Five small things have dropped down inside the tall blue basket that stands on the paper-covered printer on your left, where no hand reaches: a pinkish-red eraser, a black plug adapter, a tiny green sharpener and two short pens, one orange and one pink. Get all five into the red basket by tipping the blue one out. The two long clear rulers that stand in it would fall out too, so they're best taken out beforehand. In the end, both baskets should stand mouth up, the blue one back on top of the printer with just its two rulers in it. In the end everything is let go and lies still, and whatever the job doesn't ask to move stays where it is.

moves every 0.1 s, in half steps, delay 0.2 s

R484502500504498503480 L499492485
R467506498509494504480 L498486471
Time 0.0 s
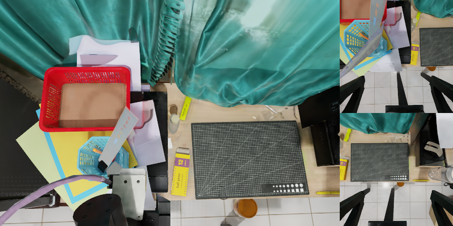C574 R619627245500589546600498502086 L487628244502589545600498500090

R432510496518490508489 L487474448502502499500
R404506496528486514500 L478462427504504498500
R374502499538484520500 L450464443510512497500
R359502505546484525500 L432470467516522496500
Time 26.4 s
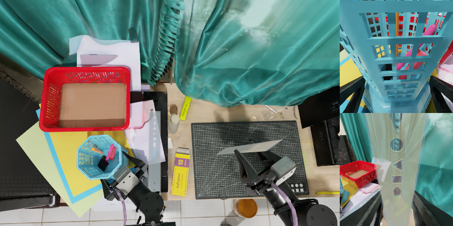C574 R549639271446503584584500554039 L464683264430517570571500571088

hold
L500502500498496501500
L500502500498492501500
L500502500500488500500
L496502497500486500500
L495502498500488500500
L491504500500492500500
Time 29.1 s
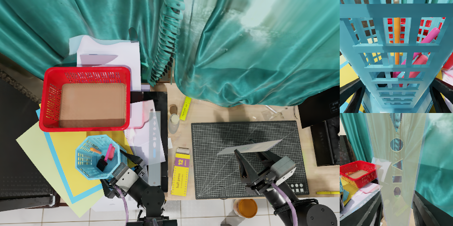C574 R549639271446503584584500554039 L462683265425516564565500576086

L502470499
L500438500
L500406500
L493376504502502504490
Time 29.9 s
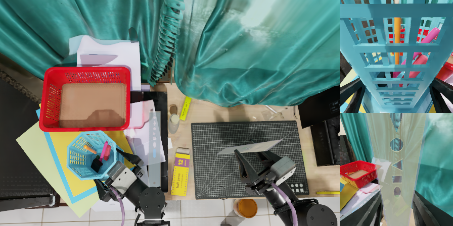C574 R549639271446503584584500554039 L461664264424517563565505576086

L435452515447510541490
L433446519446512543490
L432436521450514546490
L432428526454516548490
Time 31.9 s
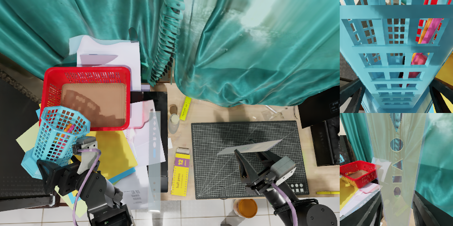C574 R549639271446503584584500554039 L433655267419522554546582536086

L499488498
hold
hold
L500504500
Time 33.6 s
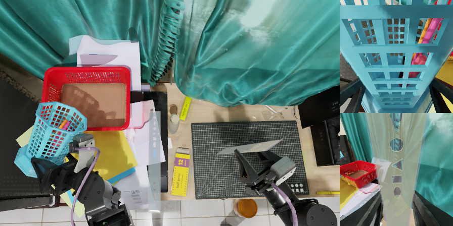C574 R549639271446503584584500554039 L432649268417519553541585534086

L496512518427492529490
L495522516422492529490
L495528516420490528490
L497524515420490525490
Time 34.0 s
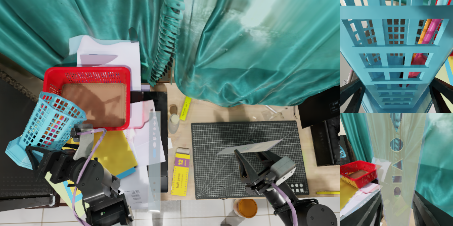C574 R549639271446503584584500554039 L431644272413518547527595513086

L503518521424492524490
L507516521425492521490
L512518526428494519490
L514522526427492517490
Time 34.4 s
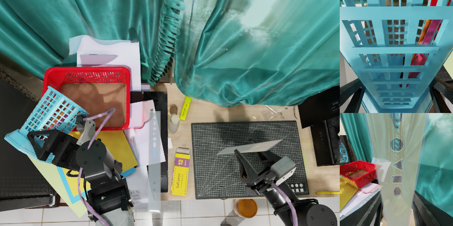C574 R549639271446503584584500554039 L431641278410520538514597482086

L515526528427492517490
L516528530426492515490
L520530532423492517490
L522530536421492518490
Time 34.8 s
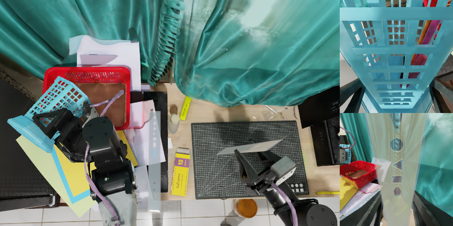C574 R549639271446503584584500554039 L433639284407521531506590458086

L525530541417492518490
L528532542414492518490
L529532541412490519490
L534536536410490520490
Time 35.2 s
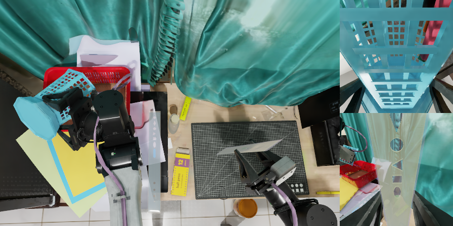C574 R549639271446503584584500554039 L436638293406521525500577437086

L532544528412490519490
L529548520414490518490
L522548506426490515490
L515546499439492513490
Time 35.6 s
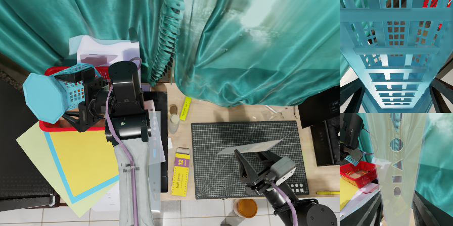C574 R549639271446503584584500554039 L441636302404519518496557418086

L510542490450492509490
L506538490461494508490
L506538490469494506490
L508540489472496506490
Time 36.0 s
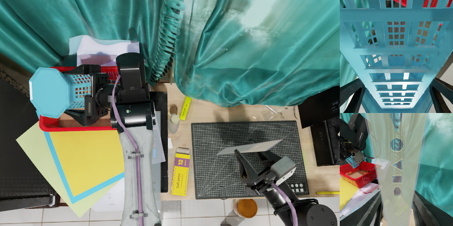C574 R549639271446503584584500554039 L442637303403519514496544410086

L506540490473496506490
L507540492473496506490
L507540492477496504490
L504538495480498502490
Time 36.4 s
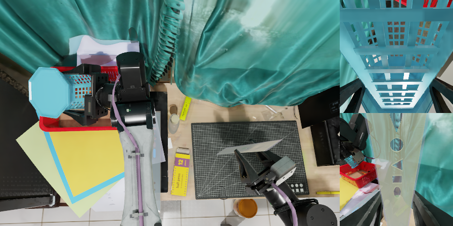C574 R549639271446503584584500554039 L442637302402518512496541409086

L502522495489498501490
L500506496
L498496496
L499496498
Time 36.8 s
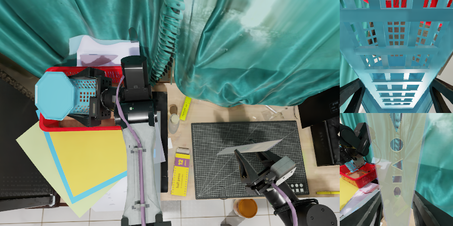C574 R549639271446503584584500554039 L443643302402518509497532405086

L500496500
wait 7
L495490491510502497490
L491486484516502496490
L483470468534502491490
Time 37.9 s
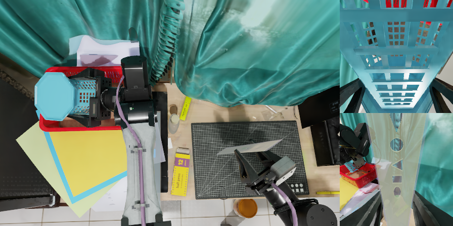C574 R549639271446503584584500554039 L443643302402517509497532405086

L478442460554506486490
L467420445580506479490
L460412435598504476490
L465436437612504471490
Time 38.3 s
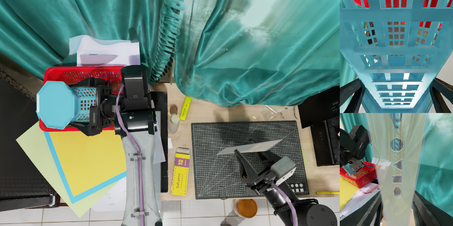C574 R549639271446503584584500554039 L442643294403521512498541409086

L477466442617504468490
L487496448620506466490
L493508454624508464490
L493504454627506462490
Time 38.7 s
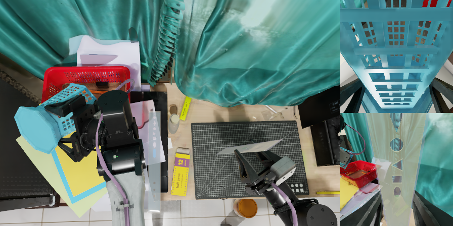C574 R549639271446503584584500554039 L437639280406526521508577437086

L493492458633506464490
L500482466635504463490
L508480473635504463490
L526480488633504459490
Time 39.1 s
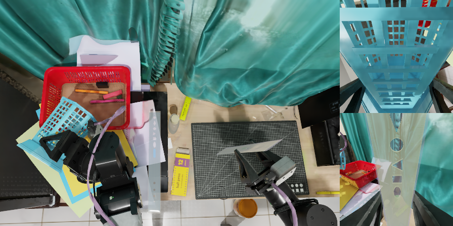C574 R549639271446503584584500554039 L436647267410530532525595481086

L539484497629504457490
L553484510624504452490
L566486516621504450490
L577486524620504448490
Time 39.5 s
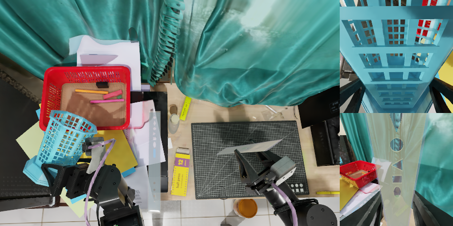C574 R549639271446503584584500554039 L440651261414528543543585530086

L579490523618504444490
L571490518613502447490
L565486514606500448490
L553496514592498456490
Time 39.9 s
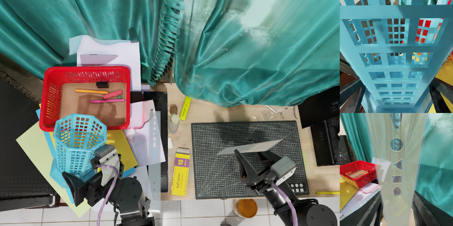C574 R549639271446503584584500554039 L452657262421526555560551562086

L543510513580498463490
L527538512561498473490
L520552512547498481490
L512544514539500488490
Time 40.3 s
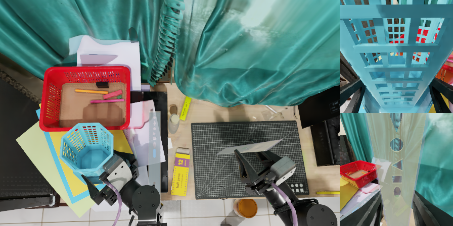C574 R549639271446503584584500554039 L460663263424521562565517574086

L510530515537502493490
L508514514535502497490
L507506512530502497490
L506500511527504499490
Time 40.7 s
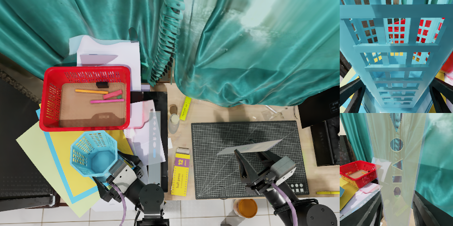C574 R549639271446503584584500554039 L462677263424521561564510576086

L505500509524504498490
L505502509520504498490
L504502507515504499490
L505498509515504499490
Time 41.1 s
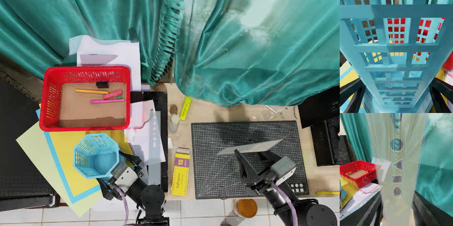C574 R549639271446503584584500554039 L462681264424518562564506577086

L505500509512504498490
L505504509511504499490
L505508509508504498490
L507506508506506499490
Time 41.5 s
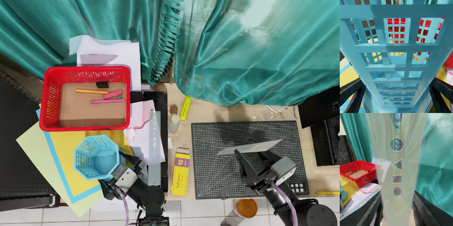C574 R549639271446503584584500554039 L462682264424517562563503577086

L507504508502506499490
L507504508500506500490
L507504508500506500490
L507504508500506500490
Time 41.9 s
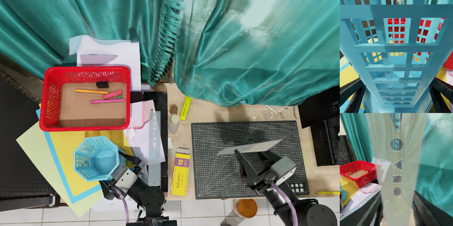C574 R549639271446503584584500554039 L461683264423516562563501578086

L507504508500506500490
L507504508500506500490
L507502508499506498490
L506502506
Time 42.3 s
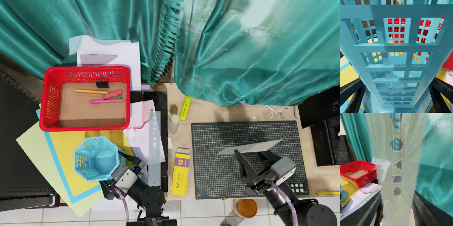C574 R549639271446503584584500554039 L461683264423515562563500578086

L505502504
L504502503
L503502501
hold
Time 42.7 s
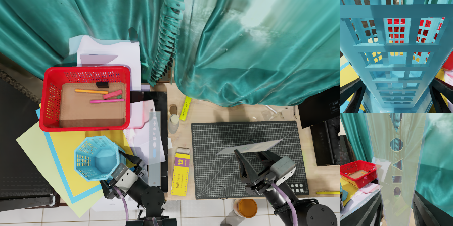C574 R549639271446503584584500554039 L462683264424515563564500577086

hold
hold
hold
hold
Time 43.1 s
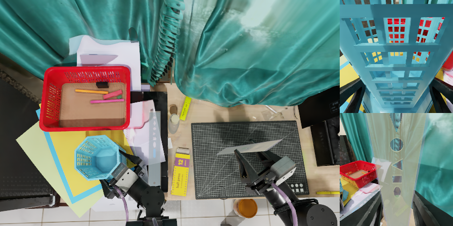C574 R549639271446503584584500554039 L462683265425516564565500576086

hold
hold
L499502498498500501514
hold
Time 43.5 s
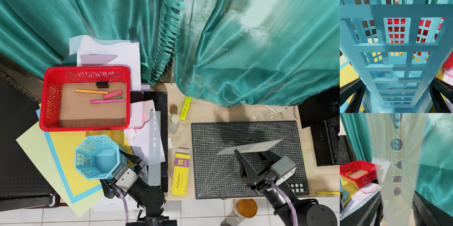C574 R549639271446503584584500554039 L462683265425516564565500576086

hold
hold
hold
hold
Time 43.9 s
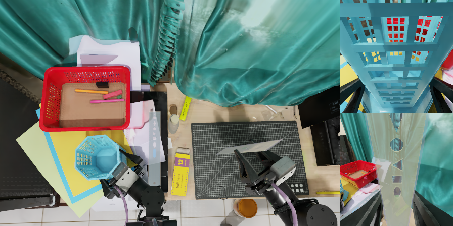C574 R549639271446503584584500554039 L462683265425516564565500576088

L509500488
L519500480498498496500
L533496468495498496500
L539490463496498493500
L544474455500494491500
L544464451501490490500
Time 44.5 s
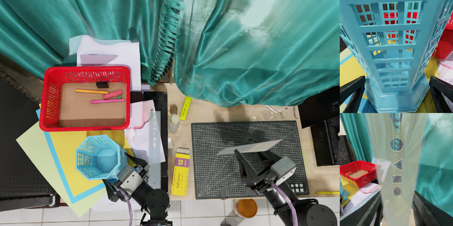C574 R549639271446503584584500554039 L468684261428521566568504573088

L539462456497490490500
L531472458490490490500
L522488465478494489500
L519498476469500490500
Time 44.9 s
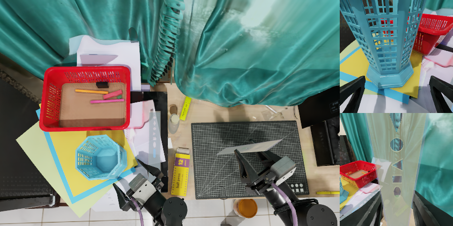C574 R549639271446503584584500554039 L478676255432526568571500571088

L522498490464506488500
L530496500460512485500
L540492503454518482500
L545490503447524479500
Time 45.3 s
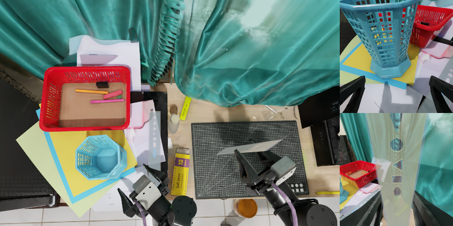C574 R549639271446503584584500554039 L482674254436539566573505568088

L554486502439528476500
L559486499433534473500
L554498511425538468500
L547512520417544466500
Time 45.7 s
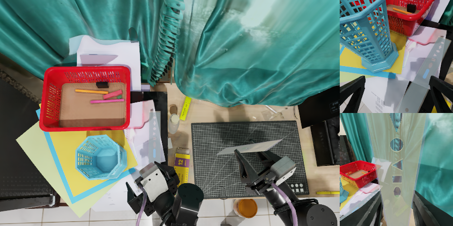C574 R549639271446503584584500554039 L490670257451561562583512554088

L531538536410546465500
L524550544409550463500
L521550546417550466500
L518542540426548465500
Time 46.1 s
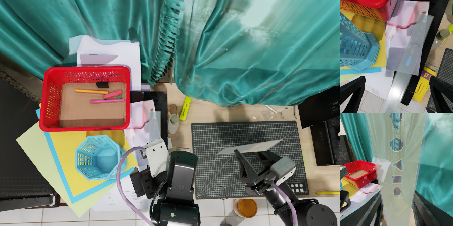C574 R549639271446503584584500554039 L495672266475589538594513532088

L517530527440542469500
L512520518450536475500
L507512505463526482500
L504506498473518488500
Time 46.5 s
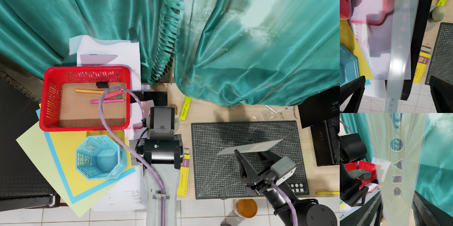C574 R549639271446503584584500554039 L497679276494599511599505509088

L498502492482512492500
L494500494489506497500
L492500498495502498500
L490500503
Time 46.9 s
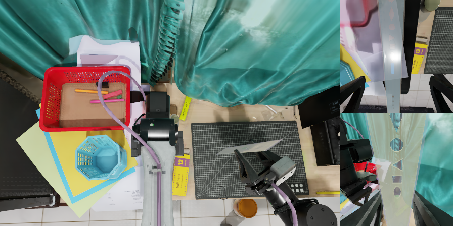C574 R549639271446503584584500554039 L499680275500600500600500501088

L489500506
L489500508
L490500508
L494500506
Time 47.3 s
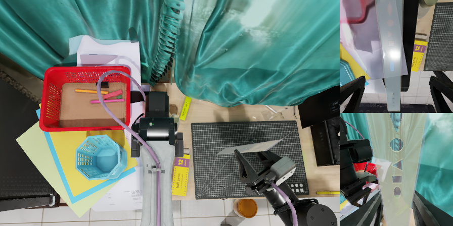C574 R549639271446503584584500554039 L498680275501600499600499501088

hold
hold
hold
hold
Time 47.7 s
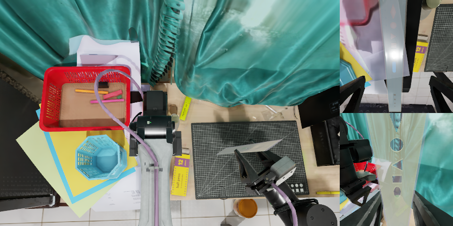C574 R549639271446503584584500554039 L498680275501600499600499501088

hold
L496514497501502502468
L495526496501502502468
L493544492500502500482
L493556492
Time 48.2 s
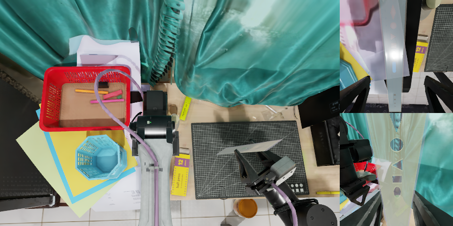C574 R549639271446503584584500554039 L498681275501600499600499500058

L494556497
L495552503
L498544505
L498538505
